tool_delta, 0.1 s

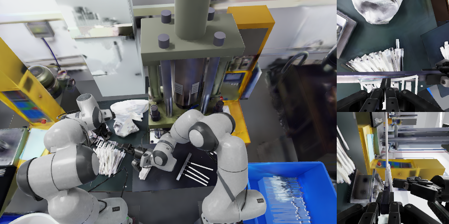R -316 1138 481, -93 3 37, -3 -100 2, 16. L -401 1117 515, 6 98 -18, 93 -13 -36, 4. Camera 1327, -2 85 53, 100 2 0

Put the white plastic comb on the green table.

R501503501499501500484 L500500500500500500496
